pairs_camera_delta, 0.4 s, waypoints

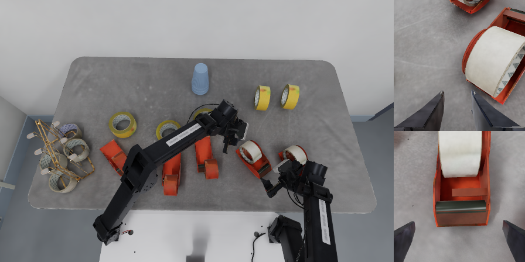R 286 165 849, -36 -12 92, 82 -51 26, 86. L 178 17 878, 68 23 69, -27 96 -5, 26. Camera 907, 1 -42 -91

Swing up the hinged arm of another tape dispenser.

R: position x=+0 y=+0 z=+0 rotation rx=+0.0 ry=+0.0 rz=-0.1 grip=+1 | L: position x=+10 y=-4 z=-7 rotation rx=+1.0 ry=+3.3 rz=+0.2 grip=+1
